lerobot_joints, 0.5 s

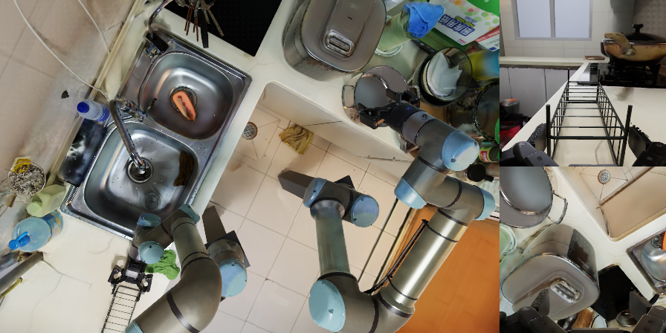R joints 46 -127 110 -96 -71 -42, 374 -315 634, 50 -2 -87, -3 100 -4, 87. L joints 104 -69 144 -94 -35 17, 49 637 248, -72 67 -18, 68 73 0, 88. Camera 475 197 1552, -14 -13 -98, -40 -90 17
{"right_j1.pos": 45.8, "right_j2.pos": -127.4, "right_j3.pos": 109.8, "right_j4.pos": -96.2, "right_j5.pos": -70.9, "right_j6.pos": -41.6, "right_grip.pos": 100, "left_j1.pos": 104.2, "left_j2.pos": -69.3, "left_j3.pos": 144.1, "left_j4.pos": -94.2, "left_j5.pos": -35.0, "left_j6.pos": 16.8, "left_grip.pos": 100}

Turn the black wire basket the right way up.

{"right_j1.pos": 45.8, "right_j2.pos": -127.4, "right_j3.pos": 109.8, "right_j4.pos": -96.2, "right_j5.pos": -70.9, "right_j6.pos": -41.6, "right_grip.pos": 100, "left_j1.pos": 107.8, "left_j2.pos": -68.4, "left_j3.pos": 144.9, "left_j4.pos": -97.7, "left_j5.pos": -31.6, "left_j6.pos": 19.0, "left_grip.pos": 96}
